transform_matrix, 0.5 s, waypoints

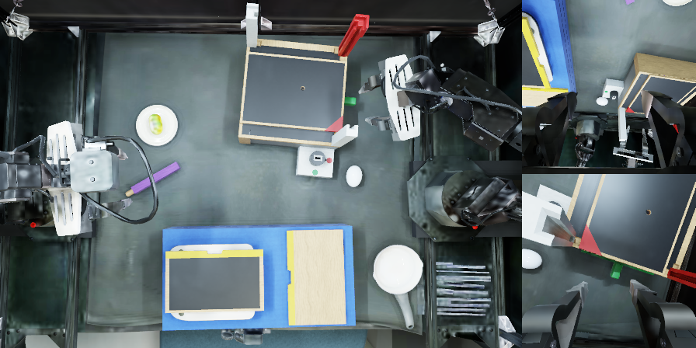R 196 -234 147, 16 25 -96, 95 24 22, 51. L 30 214 292, 6 -49 -87, 99 13 0, 64. Camera -4 5 848, 8 -2 -100, 0 -100 2
right matrix: -0.281 0.947 0.157 0.196 0.940 0.238 0.245 -0.234 0.195 0.216 -0.957 0.147; gripper: 0.051
left matrix: -0.112 0.992 0.057 0.030 0.864 0.126 -0.487 0.214 -0.490 -0.005 -0.872 0.292; gripper: 0.064

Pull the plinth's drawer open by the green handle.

right matrix: 0.091 0.996 0.023 0.219 0.960 -0.094 0.263 -0.238 0.264 -0.002 -0.965 0.084; gripper: 0.050
left matrix: -0.111 0.992 0.056 0.030 0.864 0.124 -0.487 0.214 -0.490 -0.005 -0.872 0.292
